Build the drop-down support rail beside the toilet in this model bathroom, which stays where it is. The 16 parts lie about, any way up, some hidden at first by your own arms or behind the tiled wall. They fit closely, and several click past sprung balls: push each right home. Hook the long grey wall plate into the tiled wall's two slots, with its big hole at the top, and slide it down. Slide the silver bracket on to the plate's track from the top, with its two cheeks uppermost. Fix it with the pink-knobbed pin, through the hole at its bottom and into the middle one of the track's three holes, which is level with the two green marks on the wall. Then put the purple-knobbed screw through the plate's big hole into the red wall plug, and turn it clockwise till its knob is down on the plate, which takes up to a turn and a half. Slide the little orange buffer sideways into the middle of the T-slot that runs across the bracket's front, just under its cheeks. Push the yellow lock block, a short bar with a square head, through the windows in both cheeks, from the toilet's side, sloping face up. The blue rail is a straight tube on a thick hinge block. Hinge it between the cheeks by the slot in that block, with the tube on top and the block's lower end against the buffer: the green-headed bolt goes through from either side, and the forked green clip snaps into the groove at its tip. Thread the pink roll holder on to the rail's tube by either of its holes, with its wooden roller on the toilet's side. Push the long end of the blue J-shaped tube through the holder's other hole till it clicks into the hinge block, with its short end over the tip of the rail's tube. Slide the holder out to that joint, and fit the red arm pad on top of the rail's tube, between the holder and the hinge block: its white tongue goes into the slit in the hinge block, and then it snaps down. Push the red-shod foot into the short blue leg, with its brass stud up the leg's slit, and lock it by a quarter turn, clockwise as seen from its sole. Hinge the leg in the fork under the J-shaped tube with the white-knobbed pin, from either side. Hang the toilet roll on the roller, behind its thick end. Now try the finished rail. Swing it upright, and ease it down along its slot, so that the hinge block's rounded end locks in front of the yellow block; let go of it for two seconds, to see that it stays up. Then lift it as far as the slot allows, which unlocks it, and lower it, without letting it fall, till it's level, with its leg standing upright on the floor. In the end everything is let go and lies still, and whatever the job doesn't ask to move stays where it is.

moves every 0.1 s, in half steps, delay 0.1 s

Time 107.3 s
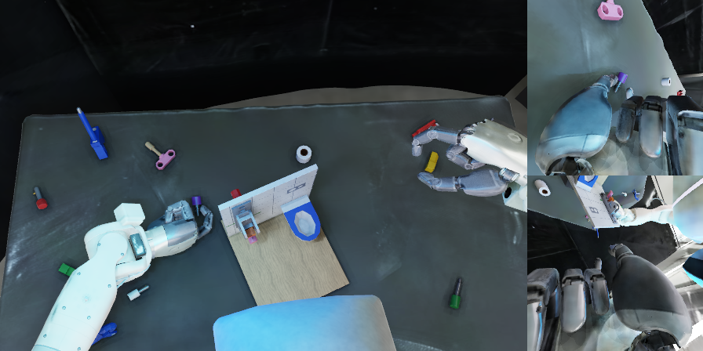C571 R565677315422562499517521404028e641652221 L463754319517549586598490486031e412695216

L503508516
L505516531
L508512525
L505506514e498490522
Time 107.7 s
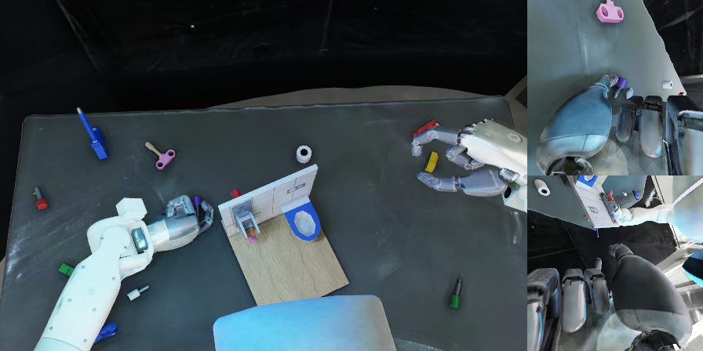C571 R565677315422562499517521404028e641652221 L463756322517549586599489487031e414696219

L503504510e492484521
L499504512
L501504506
L502502504
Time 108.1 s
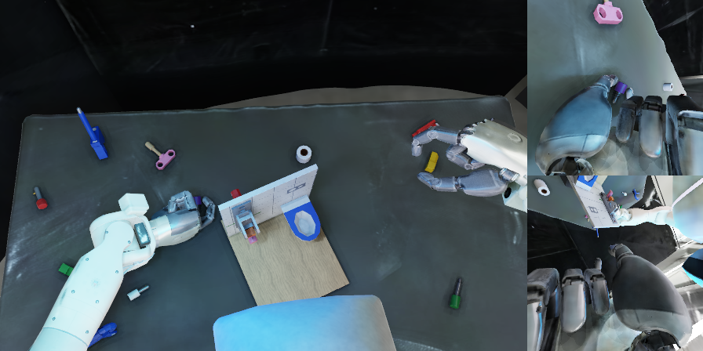C571 R565677315422562499517521404028e641652221 L464757325517549586599489487031e414695222

hold
Le493492507
Le493490505
hold
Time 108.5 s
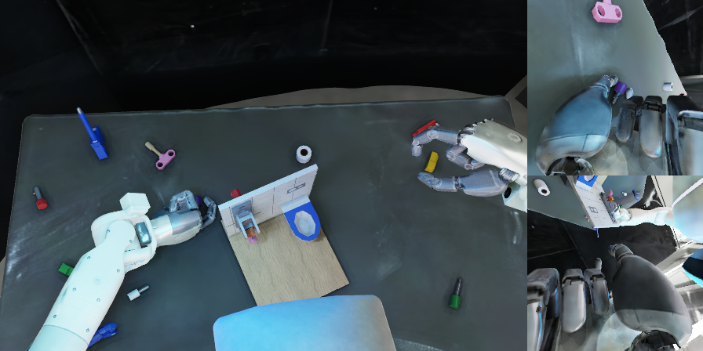C571 R565677315422562499517521404028e641652221 L464757325517549586598489486031e414694223

hold
hold
hold
hold
